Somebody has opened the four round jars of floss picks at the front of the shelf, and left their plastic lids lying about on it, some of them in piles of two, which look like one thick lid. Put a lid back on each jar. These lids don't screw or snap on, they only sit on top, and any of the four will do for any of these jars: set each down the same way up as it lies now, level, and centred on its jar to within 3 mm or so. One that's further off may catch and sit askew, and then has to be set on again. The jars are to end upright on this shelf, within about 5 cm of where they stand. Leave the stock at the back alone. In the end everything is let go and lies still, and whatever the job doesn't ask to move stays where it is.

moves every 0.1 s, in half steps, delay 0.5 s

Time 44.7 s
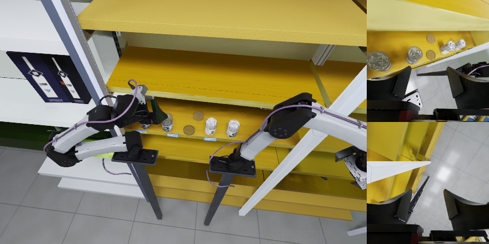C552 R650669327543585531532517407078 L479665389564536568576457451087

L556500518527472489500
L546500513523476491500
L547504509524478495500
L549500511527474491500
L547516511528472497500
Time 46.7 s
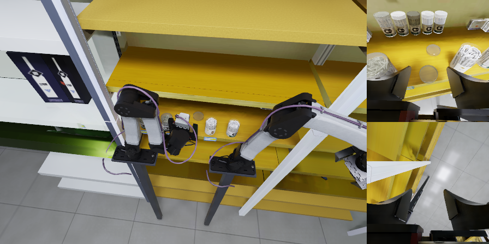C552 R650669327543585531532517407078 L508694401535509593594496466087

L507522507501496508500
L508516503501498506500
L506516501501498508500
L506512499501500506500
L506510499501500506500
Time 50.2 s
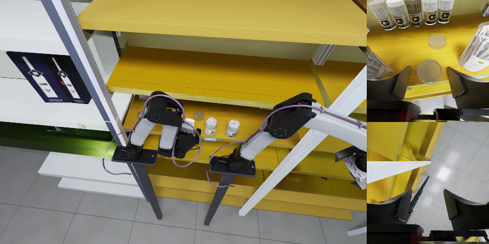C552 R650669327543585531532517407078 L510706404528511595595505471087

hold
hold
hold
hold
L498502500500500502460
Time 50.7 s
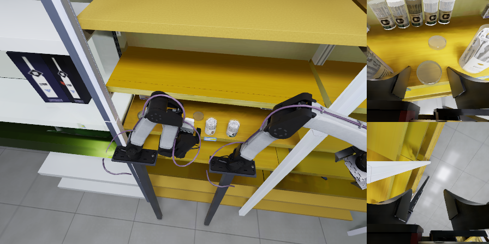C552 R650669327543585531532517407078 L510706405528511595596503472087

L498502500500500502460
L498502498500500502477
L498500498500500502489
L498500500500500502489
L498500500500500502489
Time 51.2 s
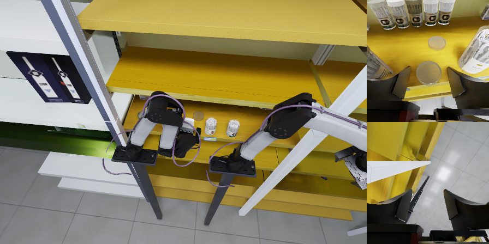C552 R650669327543585531532517407078 L510706405528511595596502472079

L498486498500500496490
L498472498499500490490
L501452494501502488490
L509436489502506486490
L514432484503508492490
L516432482506510497490
L522434477506512501490
L524438477507514505490
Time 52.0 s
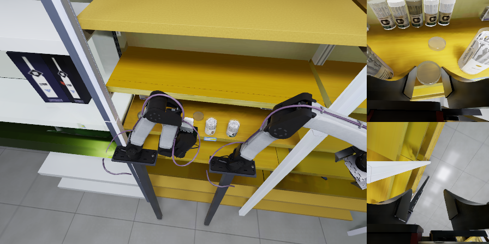C552 R650669327543585531532517407078 L510704405528510595596500472058

L532438476507514507490
L540436475507514505490
L556442476507516505490
L562450477507518507490
L572460480507518509490
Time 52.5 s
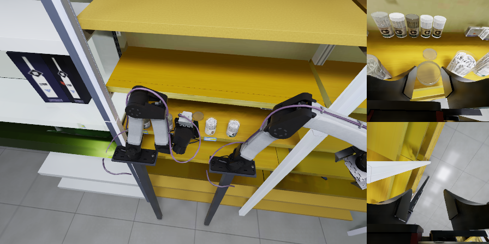C552 R650669327543585531532517407078 L513691403532505595594490469058

L578466481507520509490
L586478480507522509490
L589492482506524513490
L591496484505524511490
L593492484505524509490
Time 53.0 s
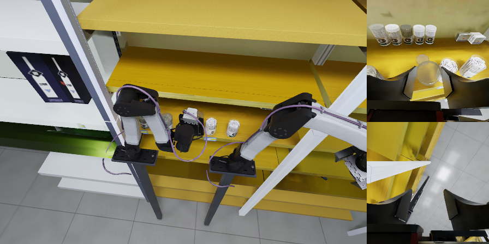C552 R650669327543585531532517407078 L520681400536502593593491465058

L593496486505524511490
L587500488506522513490
L565498491503518512490
L561502491501516512490
L558504494501516512490
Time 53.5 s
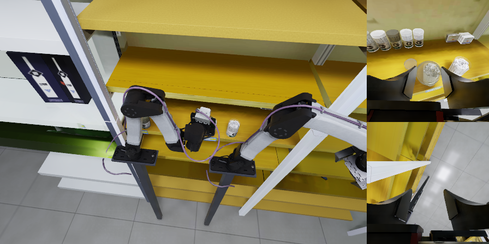C552 R650669327543585531532517407078 L534678398542501591591493458058

L560506493499516510490
L550508494499514510490
L544506495499512508490
L540504500497510506490
L538504502495508507490
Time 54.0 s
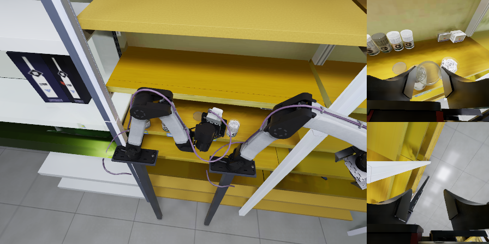C552 R650669327543585531532517407078 L545678397547502588588497453058

L536504502494508505490
L536506500494508505490
L536508500495508507490
L530506499494508505490
L526502495496510502490
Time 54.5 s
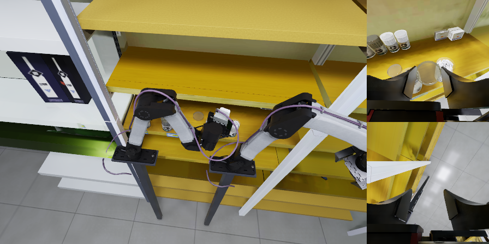C552 R650669327543585531532517407078 L551680398549505587587502451058

L521502494498510502490
L521498494498510500490
L519498494498508500490
L519498494498508500490
L517496494498506498490
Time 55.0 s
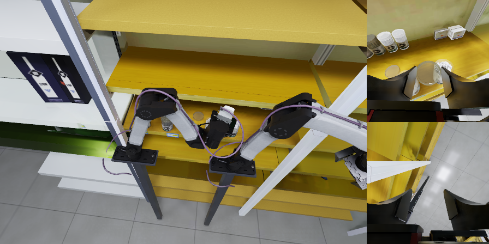C552 R650669327543585531532517407078 L553681399548508588588503452058

L514498496
L506500497
hold
hold
hold
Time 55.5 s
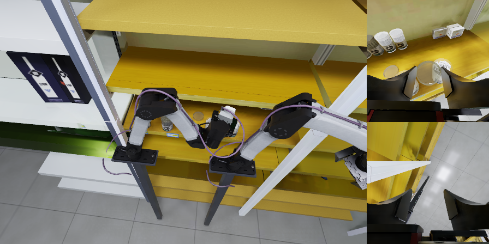C552 R650669327543585531532517407078 L555681399550509586587503450058

L521500504
L539502506502498496490
L537502506
L531504507
L527498507502498496490
L525494505
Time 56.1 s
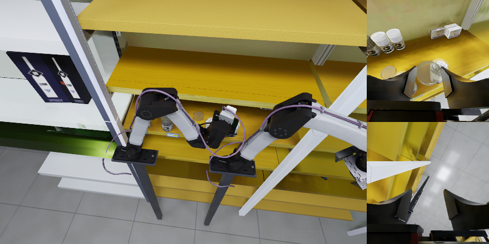C552 R650669327543585531532517407078 L556681398551510585586502449058

L521496504
L517498504
L513502505
L506508503
L502514502500500502490
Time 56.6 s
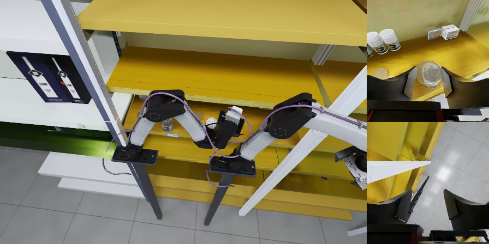C552 R650669327543585531532517407078 L564683399550509586586501449058

L502512500500500502490
L502510500500500502490
L502510500
L502506500
hold
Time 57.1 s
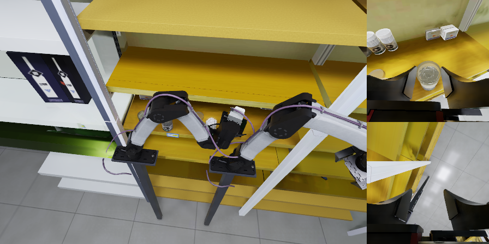C552 R650669327543585531532517407078 L566684400550509586586501450058

hold
hold
L504498500
L506498499
L506500499
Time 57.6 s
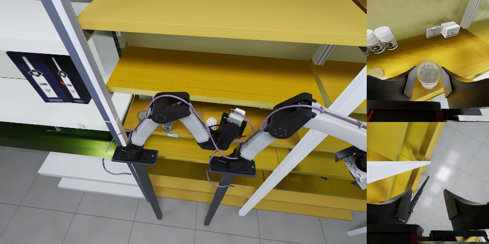C552 R650669327543585531532517407078 L566687400550510586586503450058

hold
hold
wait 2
L500498500502500500520
L500500500502500500520
L500498500502500500515
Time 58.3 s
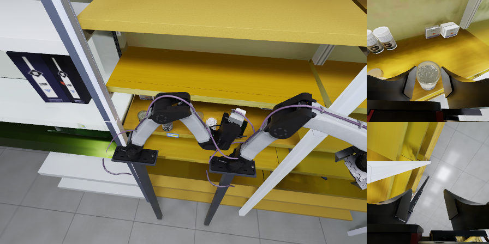C552 R650669327543585531532517407078 L567687400550510586586502450058

L500496500
L500494500
L500494498
L498490496
L495486492500502498500
L493476489
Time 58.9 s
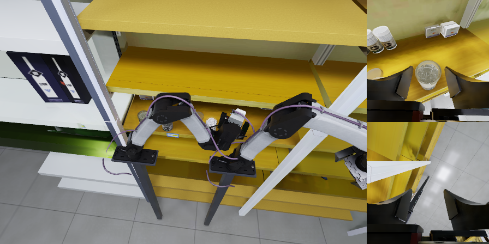C552 R650669327543585531532517407078 L567687400550510586586503450077

L491466489499502494500
L489454491499502490500
L489442491499502488500
L468434498504492483500
L448436504508484481500
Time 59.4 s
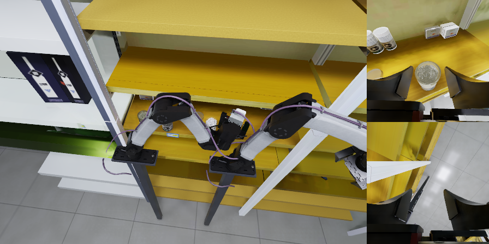C552 R650669327543585531532517407078 L567687400550509586586502450077

L426448508508478483500
L415452512508476485500
L409456512506478483500
L407458512504482483500
L407466510502486484500
L408472508500488486500
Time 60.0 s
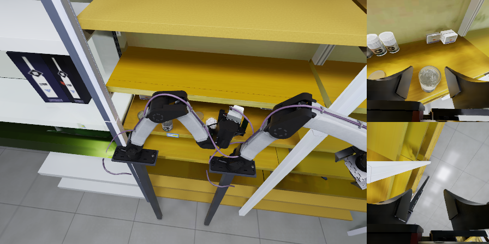C552 R650669327543585531532517407078 L564680401548504588588498452077

L411478510498490486500
L413484510499490488500
L413490510499492488500
L413494510499494490500
L413496510497494490500
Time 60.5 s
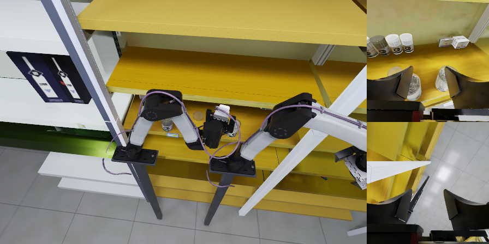C552 R650669327543585531532517407078 L549678403540499592592496460077

L415496512497494490500
L415500516497494490500
L415508516495494491500
L421516515495494492500
L427520514493494493500
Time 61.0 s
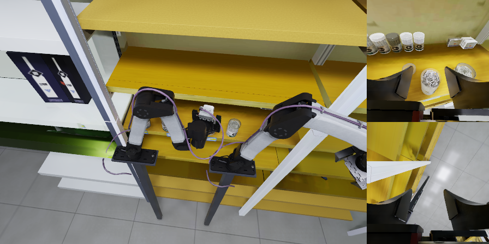C552 R650669327543585531532517407078 L534679404537498593592493463077

L440534519492494497500
L450544522492494501500
L471552525491498507500
L487566526490504515500
L504566532488512519500
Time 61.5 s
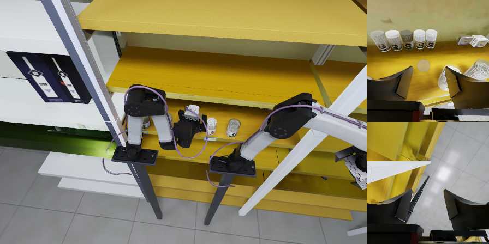C552 R650669327543585531532517407078 L519682407535499594594494465077

L514562535487518524500
L524546534486524522500
L534532530486528520500
L533528524488532517500
L530522521490534515500
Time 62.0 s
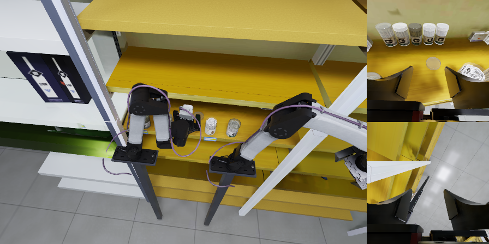C552 R650669327543585531532517407078 L512690412531504595595496470077

L523514511491530511500
L525510505493528507500
L524506499494526503500
L524504501496524498500
L523504504498524498500
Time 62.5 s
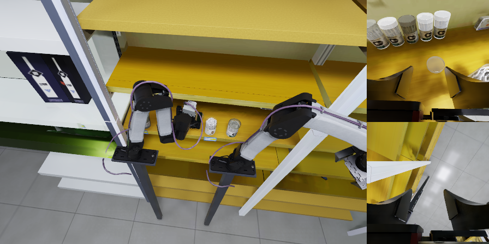C552 R650669327543585531532517407078 L515697421539514591592503460077

L523504504498524496500
L523500504499522494500
L520494500499516494500
L516490498501512494500
L512486497501508494500
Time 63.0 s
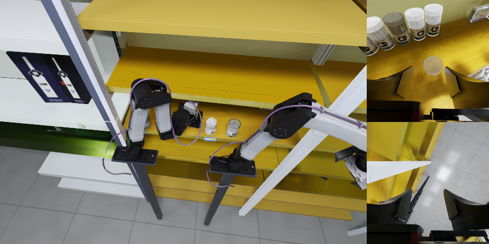C552 R650669327543585531532517407078 L518700423551519584585504448077

L508488499501504494500
L506488499
L504488502
L504490502
L502492502
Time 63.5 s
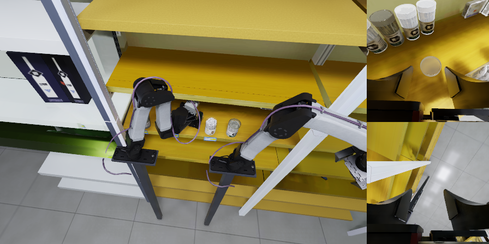C552 R650669327543585531532517407078 L520702423558521579580503440077

L502494500
L500496500
hold
hold
hold
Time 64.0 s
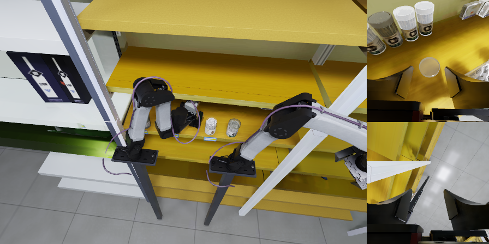C552 R650669327543585531532517407078 L521701423559520578579502439077

L507504507
L512510515
L514512515500498502500
L510520513
L507522509
L507524509496500504500
L505524508497500506500
L505524506496500504500
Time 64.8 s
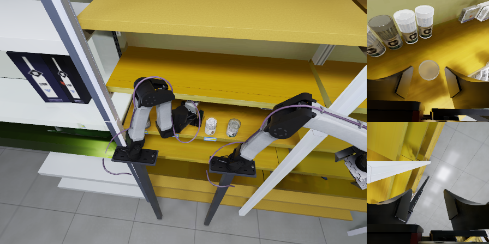C552 R650669327543585531532517407078 L523700425559518579580501440077

L502530502495500507500
L498532500495500509500
L498524498495500507500
L498520498496500504500
L496520498496500504500
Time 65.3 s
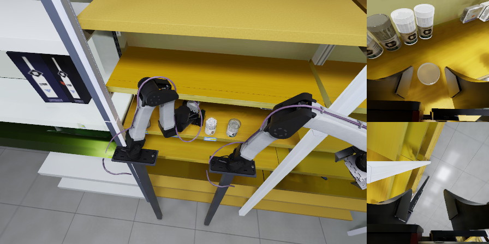C552 R650669327543585531532517407078 L525702427559518579580501440077

L496520498496500504500
L498516498
L498514498
L498512498
L500508500
